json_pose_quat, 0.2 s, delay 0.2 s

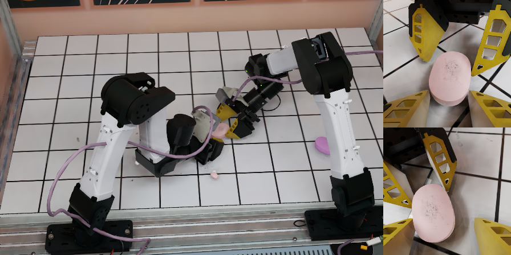R 330 -47 17, -30 76 -58, 95 29 -12, 64. L 294 -9 12, 63 -65 -42, -72 -69 -1, 36. Camera -672 116 1124, 67 -5 -74, -7 -100 0
{"right": {"position": [0.330, -0.047, 0.017], "rotation": [0.396, -0.550, -0.698, -0.229], "gripper": 0.064}, "left": {"position": [0.294, -0.009, 0.012], "rotation": [0.209, 0.774, -0.334, 0.495], "gripper": 0.036}}

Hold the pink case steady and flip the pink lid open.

{"right": {"position": [0.334, -0.045, 0.019], "rotation": [0.387, -0.547, -0.703, -0.237], "gripper": 0.065}, "left": {"position": [0.293, -0.010, 0.012], "rotation": [0.213, 0.773, -0.335, 0.495], "gripper": 0.029}}
